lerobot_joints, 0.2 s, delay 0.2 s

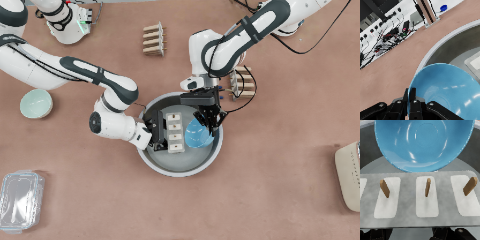R joints -9 65 50 -99 -8 162 -71, 556 -25 33, -4 67 -74, 100 5 0, 61. L joints -1 36 -49 -115 104 121 -86, 582 130 159, 79 11 -60, -24 -84 -48, 7. Camera 830 29 1042, -32 -2 -95, 2 100 -3
{"right_j1.pos": -8.8, "right_j2.pos": 65.2, "right_j3.pos": 49.5, "right_j4.pos": -98.5, "right_j5.pos": -8.0, "right_j6.pos": 161.6, "right_j7.pos": -71.0, "right_grip.pos": 69, "left_j1.pos": -1.2, "left_j2.pos": 36.4, "left_j3.pos": -49.3, "left_j4.pos": -114.8, "left_j5.pos": 104.4, "left_j6.pos": 120.8, "left_j7.pos": -86.4, "left_grip.pos": 7}

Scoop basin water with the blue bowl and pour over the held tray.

{"right_j1.pos": -8.9, "right_j2.pos": 65.6, "right_j3.pos": 49.3, "right_j4.pos": -98.5, "right_j5.pos": -8.0, "right_j6.pos": 161.8, "right_j7.pos": -71.1, "right_grip.pos": 23, "left_j1.pos": 13.5, "left_j2.pos": 29.9, "left_j3.pos": -53.4, "left_j4.pos": -117.8, "left_j5.pos": 106.2, "left_j6.pos": 145.3, "left_j7.pos": -98.9, "left_grip.pos": 0}
